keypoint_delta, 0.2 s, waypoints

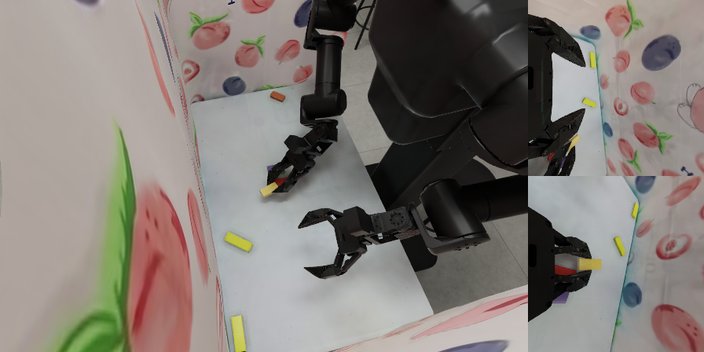R 28 898 450, -63 68 -37, -51 0 86, 29. L 77 730 197, -83 56 -5, -9 -3 100, 95. Camera 972, 0 88 48, 100 0 0

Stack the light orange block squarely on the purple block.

R528505552473503541500504526
